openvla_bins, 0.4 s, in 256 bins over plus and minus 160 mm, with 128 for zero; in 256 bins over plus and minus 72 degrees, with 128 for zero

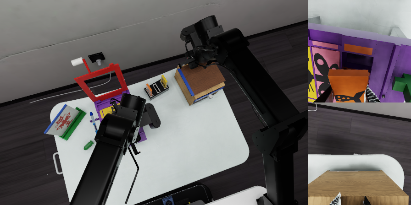R 149 -161 734, -15 -6 99, 90 -42 11, 24. L -97 81 658, -13 7 99, 40 92 -1, 34. Camera 807, 1 -23 -97

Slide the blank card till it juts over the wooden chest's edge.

137 147 124 128 128 128 67 128 131 130 128 128 128 63
